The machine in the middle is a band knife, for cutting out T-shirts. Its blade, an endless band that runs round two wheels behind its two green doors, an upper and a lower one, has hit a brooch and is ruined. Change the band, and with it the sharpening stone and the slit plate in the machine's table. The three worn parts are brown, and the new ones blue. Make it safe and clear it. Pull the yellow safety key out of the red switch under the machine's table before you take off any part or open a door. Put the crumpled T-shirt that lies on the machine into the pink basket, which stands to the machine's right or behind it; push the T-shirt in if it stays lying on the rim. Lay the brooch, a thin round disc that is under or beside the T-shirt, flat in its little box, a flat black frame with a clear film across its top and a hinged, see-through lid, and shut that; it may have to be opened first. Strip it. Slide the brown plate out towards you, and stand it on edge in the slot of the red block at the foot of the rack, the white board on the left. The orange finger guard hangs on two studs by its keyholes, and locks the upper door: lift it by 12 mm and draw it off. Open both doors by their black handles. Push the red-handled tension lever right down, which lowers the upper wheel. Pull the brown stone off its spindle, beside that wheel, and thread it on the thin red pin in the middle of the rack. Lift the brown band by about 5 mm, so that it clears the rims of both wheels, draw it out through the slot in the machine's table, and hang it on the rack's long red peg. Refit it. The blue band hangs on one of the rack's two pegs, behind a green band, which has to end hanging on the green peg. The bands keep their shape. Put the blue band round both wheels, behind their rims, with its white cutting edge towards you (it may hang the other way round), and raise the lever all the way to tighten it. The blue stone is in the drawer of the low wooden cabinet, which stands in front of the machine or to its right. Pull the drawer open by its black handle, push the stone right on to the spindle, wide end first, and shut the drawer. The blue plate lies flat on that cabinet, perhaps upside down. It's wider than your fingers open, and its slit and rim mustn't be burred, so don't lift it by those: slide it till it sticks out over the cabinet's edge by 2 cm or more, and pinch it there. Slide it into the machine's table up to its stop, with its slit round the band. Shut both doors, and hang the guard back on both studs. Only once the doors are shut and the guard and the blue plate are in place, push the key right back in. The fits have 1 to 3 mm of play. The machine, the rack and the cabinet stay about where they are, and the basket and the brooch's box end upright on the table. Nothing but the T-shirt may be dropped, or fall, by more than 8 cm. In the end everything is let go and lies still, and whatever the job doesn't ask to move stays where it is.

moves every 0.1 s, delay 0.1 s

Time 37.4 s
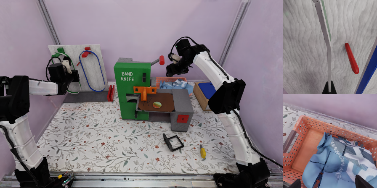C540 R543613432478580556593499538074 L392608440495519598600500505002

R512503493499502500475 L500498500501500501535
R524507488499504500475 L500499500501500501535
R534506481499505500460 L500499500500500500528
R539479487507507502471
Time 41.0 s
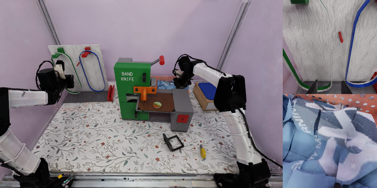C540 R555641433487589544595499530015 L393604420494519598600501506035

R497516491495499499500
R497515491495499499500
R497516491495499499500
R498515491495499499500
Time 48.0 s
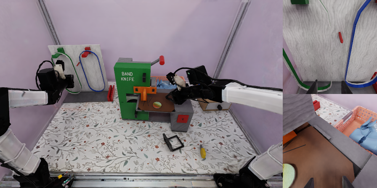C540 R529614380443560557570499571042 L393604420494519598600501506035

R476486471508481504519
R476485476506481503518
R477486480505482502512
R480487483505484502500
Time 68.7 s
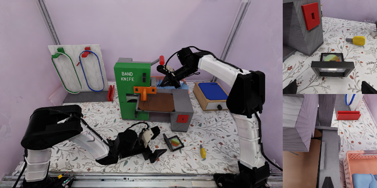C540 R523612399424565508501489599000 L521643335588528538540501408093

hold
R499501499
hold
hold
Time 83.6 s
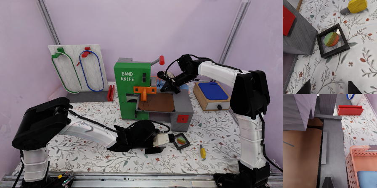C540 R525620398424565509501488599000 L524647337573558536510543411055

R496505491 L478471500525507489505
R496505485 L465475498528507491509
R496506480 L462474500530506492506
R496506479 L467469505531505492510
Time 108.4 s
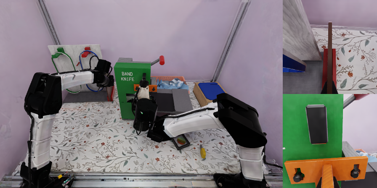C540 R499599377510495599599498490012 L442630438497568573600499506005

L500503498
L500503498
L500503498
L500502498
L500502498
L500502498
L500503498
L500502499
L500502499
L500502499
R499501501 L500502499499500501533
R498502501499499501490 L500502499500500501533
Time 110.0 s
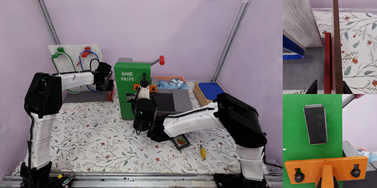C540 R498599377509495599600501491012 L441637432496576565600502504036

L505470511512499498500
L505465502511499498500
L505464495509499498500
L504465493508499498500
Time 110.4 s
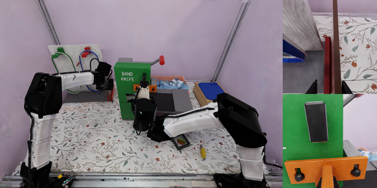C540 R498600377509495599600500491012 L441636433496574567600502505036

L505461491508500498500
L505462490508500498500
L503466489507499498500
R501498500 L503469488506499498500
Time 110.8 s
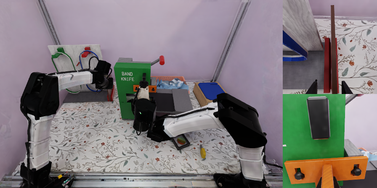C540 R498600377509496600600499491012 L442631431496572569600501504036

R501498500 L503471489505499498500
R501498500 L503472489505499498500
R501498500 L502473489505499498500
R500498500 L501474490505499498500
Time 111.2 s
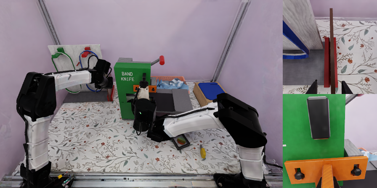C540 R498600377509496600600499491012 L442629429496572569600502504036

L501476492505499498500
L502477494505499497500
L502479495504498497500
L502480496504499497500
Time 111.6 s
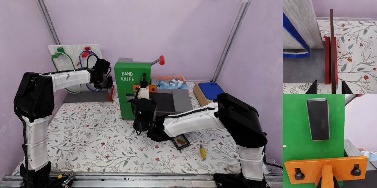C540 R498600377509496600600499491012 L442627428496572570600502504036

L503480496505499498500
L503479497505499497500
L503480498505499497500
L502484500504499498500
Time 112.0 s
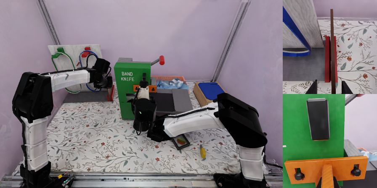C540 R498600377509496600600499491012 L442625427496571570600501504036

L500493501
L500501502
L500504502
L501504502
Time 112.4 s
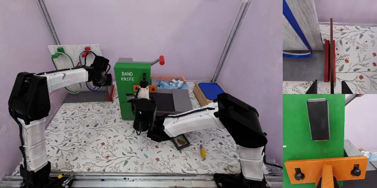C540 R498600377509496600600499491012 L442621426497569572600500505036

L501504502
L501504501
L501504501
L501505501
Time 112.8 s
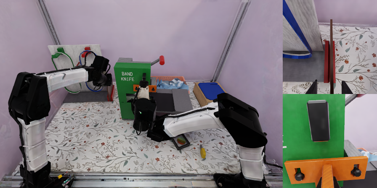C540 R498600377509496600600499491012 L442621427497569573600499505036

L500505500
L500505500
L501505500
R501500499 L500505500
L500505500
L500505500
L500505500
L500504500
L500503500
R500500498
R500500497
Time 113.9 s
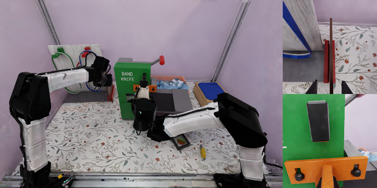C540 R498600377509496600600499491012 L443622427497569572600500505036

R499501496500501499490
R500501497
R500501497
R499502497
R499502495
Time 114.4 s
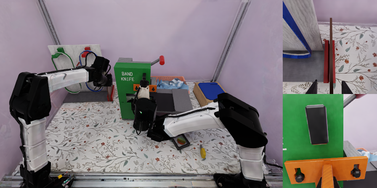C540 R498599377509495599600501491012 L443622427497569572600500505036

R499502494
R499503494
R499503494
R499503495
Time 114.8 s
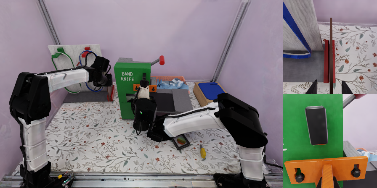C540 R498599376509495599600501491012 L443622427497569572600500505036

R499503495
R499503495
R499503495
R498503495
R499503496
R499503497
R499503497
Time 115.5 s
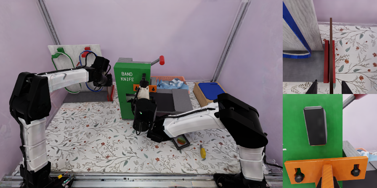C540 R498599376509495599600500491012 L443622427497569572600500505036

R500503498
R500503498
R500502499
R500502499
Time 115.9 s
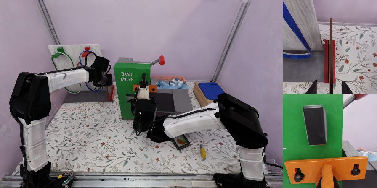C540 R498599375510495599600499490012 L443622427497569572600500505036

R500502499
R500502499
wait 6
R500502496
R499501492
R498502483
R498503474
R491501463498498501490
R485500454496495502490
R477494453492489501490
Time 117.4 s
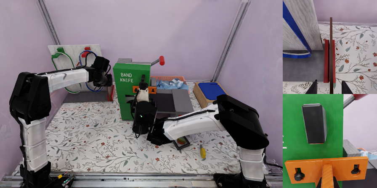C540 R497600371509495600600500491012 L443622427497569572600500505036

R474486464488484501490
R487483489484484499490
R494484502480485498490
R503496504476484494490
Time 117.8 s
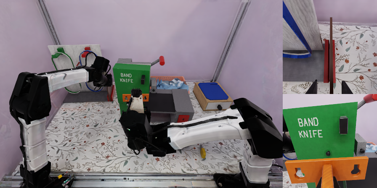C540 R488596355495502600600502505012 L443622427497569572600500505036

R510507504473485491490
R519516505471487488490
R527518506469490488490
R535517505468493488490
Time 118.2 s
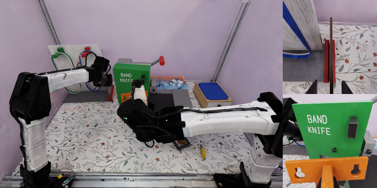C540 R488593352479524595598500522012 L443622427497569572600500505036

R540515503468495489490
R546515501468497490490
R550516500467499490490
R553516498467501490490
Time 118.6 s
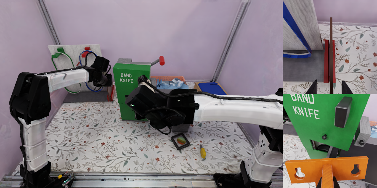C540 R496596352477549584596497529012 L443622427497569572600500505036

R554515497467503491490
R556515495467504491490
R558514493467505492490
R559512493466506493490
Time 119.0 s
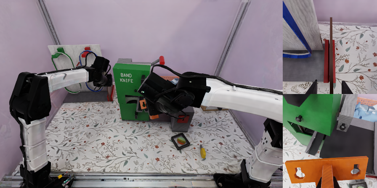C540 R509600352483571568596496529012 L443622427497569572600500505036

R559510492466507494490
R559509493466508496490
R558509493467509497490
R558510495468510499490
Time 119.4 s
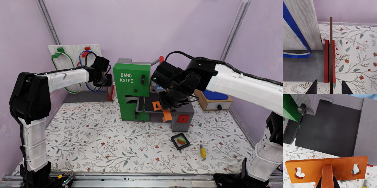C540 R523603353491588547597498523012 L443622427497569572600500505036

R556508498469510501490
R543504497475508502490
R539503502481508503490
R537504506485508503490
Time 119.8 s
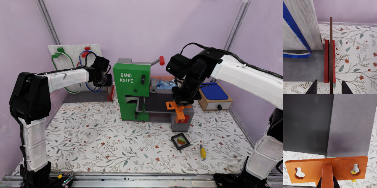C540 R537605356495596528599501511012 L443622427497569572600500505036

R541507513486510503490
R535506510488509502490
R527504510493510498490
R516502510498510494490
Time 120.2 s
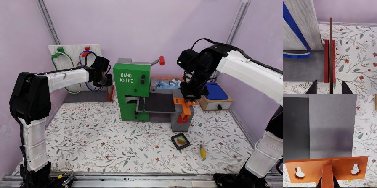C540 R546606363495597523600505502012 L443622427497569572600500505036

R511511509495509494490
R512518510492509494490
R512521506489508495490
R512520504489507497490
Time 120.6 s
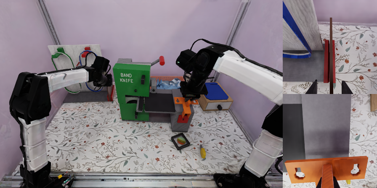C540 R547608365499597522600501499012 L443622427497569572600500505036

R512517502489506498490
R512515500490506500490
R511516499489505500490
R509514498490505500490
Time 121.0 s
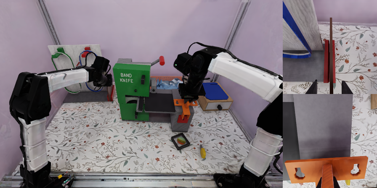C540 R548611367501598519600499497012 L443622427497569572600500505036

R509516497490504500490
R509518497490504500490
R509521497489504500490
R509522497489504500490
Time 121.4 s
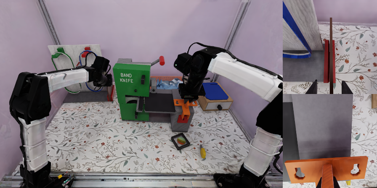C540 R548612367501598518600500497012 L443622427497569572600500505036

R508522497489504499490
R508521497489504499490
R508521497489504499490
R508521497489504499490
R508521497489504499490
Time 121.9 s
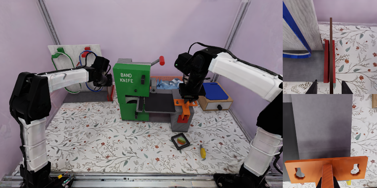C540 R548612367500598518600501496012 L443622427497569572600500505036

R507521496490503498490
R507521496491502497490
R507521496491502497490
R507521496491502497490
R507521496491502497490
R507521496491502497490
R507521496491502497490
R506521496491502497490
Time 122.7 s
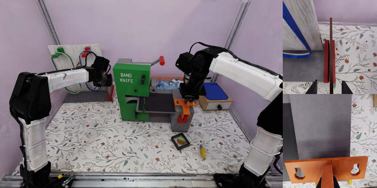C540 R548612367498598517600502495012 L443622427497569572600500505036

R500500500500500500490
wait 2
R502501501
R504500498498501499490
R506498495496501498490
R509497493494501497490
R511496490492501496490
R510496490492501497490
R509495491494501497490
R507498493495501499490
R506500495495501499490
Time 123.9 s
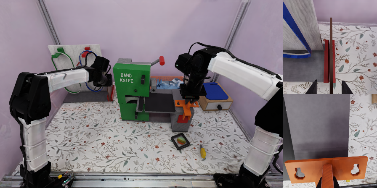C540 R549612366501599514600500495012 L443622427497569572600500505036

R506504496495501499490
R506507497495501500490
R506509497495501500490
R506511497494501500490
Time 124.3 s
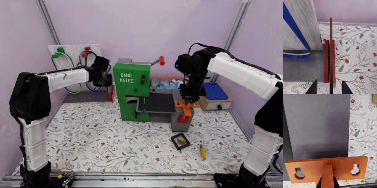C540 R549613366501599513600499496012 L443622427497569572600500505036

R505507498495501500490
R504507499495501500490
R504508499495501500490
R505508498495501500490
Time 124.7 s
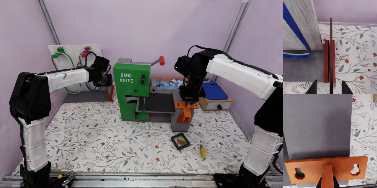C540 R549615366501599512600499496012 L443622427497569572600500505036

R505507497495501500490
R505507497495501500490
R505506497495501500490
R505506497495501500490
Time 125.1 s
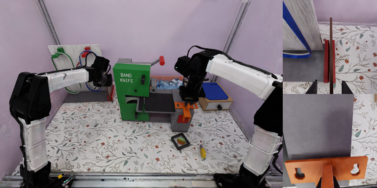C540 R549616367501599511600500496012 L443622427497569572600500505036

R505506497495501500490
R505506497495501500490
R505506497496501499490
R505506497496501498490
R505506497497501498490
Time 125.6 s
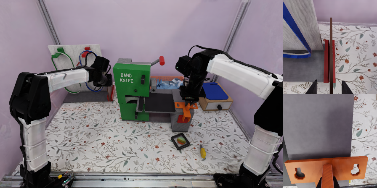C540 R549616367499599510600502495012 L443622427497569572600500505036

R504506497497501497490
R504506497497501497490
R505506497497500497490
R504506497497500497490
R504506497497500497537 L498508499503497496500
R505506496497501497537 L496516497506494493500
R504505497497501497532 L496528488510490489505
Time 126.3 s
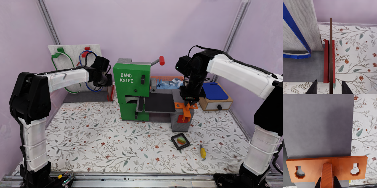C540 R549617366499600509600501495030 L443623427497569573600499505036

R503498498 L495531478512486485505
R504498498 L498509484514488486500
R504498498 L503492485518487485500
R504498498 L505485484520486484500
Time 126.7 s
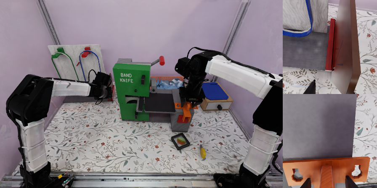C540 R549618366500600508600501495047 L441639419495569573599493514041

R504498498 L502492477518485485500
R504490498503500498500 L502499469515485485507
R503482497507500498500 L502500467514485484507
R503476497510500498500 L501500465514484484505
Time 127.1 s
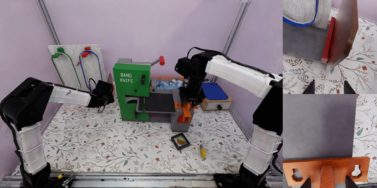C540 R549618366500600508600501495047 L444641411494560579596481522045

R503467497515501498500 L502497463515484483500
R501457497519501499500 L503495463516484482500
R499452496522502501500 L501495464515485482500
R492456501524505502500 L502494463515485481507
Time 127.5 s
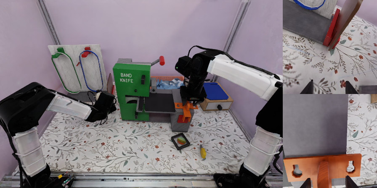C540 R550615366503599513600498496047 L447645400492555583591469529047

R486462506525509504500 L503493462515485479507
R484471508522510504500 L501492466513487481505
R480474510523512505500 L503492465513488479500
R479471511525514507500 L504491465513488477500
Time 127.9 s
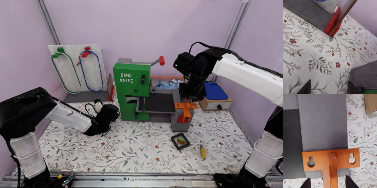C540 R547608366503596529600499494047 L451646388493548588583454532054

R483471510523513507500 L502491472511489481500
R480466509525514510500 L507492470511491479507
R480461509527515513500 L509491471511491477507
R484463507524512512500 L504493476508493482505
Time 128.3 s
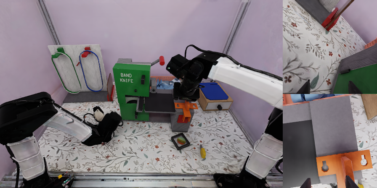C540 R540607369505590544599502485047 L457645378496540592570435531058

R482460506524512514500 L510494475507495481505
R481457507525513515500 L512495476506495479505
R485461506522512514500 L508497480505495483500
R483459504523512516500 L515499479503498482500
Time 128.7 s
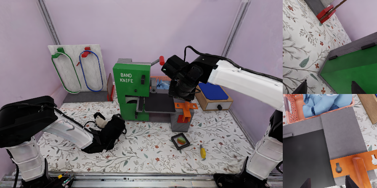C540 R534602370503582558597512478047 L464642371503534594555421527064

R483457503524512517500 L518500481501499482500
R487458503522511516500 L515501485501499485500
R484453501523511518500 L525499486499502484500
R484451501524512520500 L530498489498504482500
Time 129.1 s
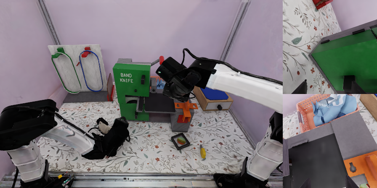C540 R528599371501573568594523474047 L471640365511531594541412524064

R488454501521511518500 L525498493497503485500
R487451499522511521500 L527498497495507485500
R487448499523511523500 L527498502494510484500
R486442499526512525500 L524499507495511482500
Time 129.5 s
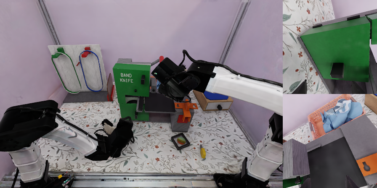C540 R523593371498563577589537472047 L480637363520530593527407524064

R485438498527512527500 L519498511496512479500
R488434501528513527505 L515503521497508483500
R493431505528514528505 L512508527498506488500
R501431515527514526507 L511513527499504494500
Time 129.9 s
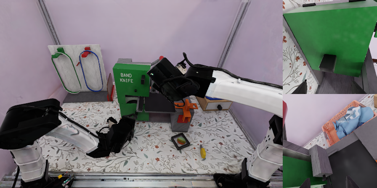C540 R517584372495547588579555474050 L486636366533528590513404525064

R507433524526514524500 L512511527499503497500
R509443521521511520500 L510504519500503498500
R510456521516509515500 L508503517
R510469520512507511500 L505505516
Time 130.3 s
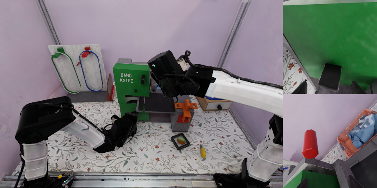C540 R515573377496531595567571479055 L489638373535528589509404526064

R507477521509505508500 L503507513
R505484524507503506500 L499507510
R503489526505502505500 L498506505
R501491527504500505500 L498505504
